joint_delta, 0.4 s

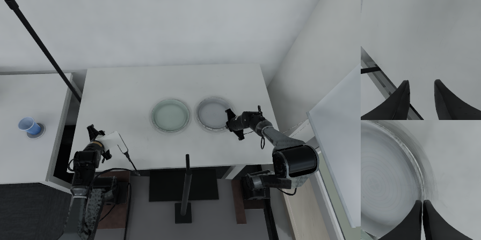R joints 11 80 -35 13 29 64, 263 -225 60, 33 16 -93, -84 -39 -37, 0. L joints 0 33 -24 3 42 63, 188 313 150, 68 10 -73, -64 -40 -66, 24. Camera -173 21 952, 47 -2 -88, -3 -100 1

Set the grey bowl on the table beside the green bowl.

R508510507501483500500
